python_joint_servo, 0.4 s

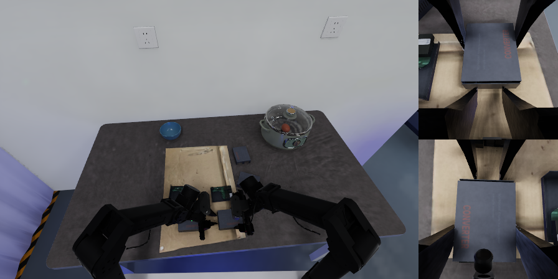R joints 30 94 53 -31 -23 -59, 252 -84 22, 0 48 -88, 100 3 1, 74. L joints -36 100 50 -6 30 43, 252 -3 20, 2 -70 -71, -100 -2 0, 31. Camera -43 28 837, 67 -3 -74, -6 -100 -1
right.servo_j([0.528, 1.643, 0.919, -0.545, -0.399, -1.035])
right.gripper.move(0.074)
left.servo_j([-0.637, 1.746, 0.868, -0.103, 0.531, 0.754])
left.gripper.move(0.031)

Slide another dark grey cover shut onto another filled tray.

right.servo_j([0.556, 1.655, 0.935, -0.519, -0.432, -1.014])
right.gripper.move(0.033)
left.servo_j([-0.645, 1.743, 0.874, -0.075, 0.561, 0.752])
left.gripper.move(0.030)
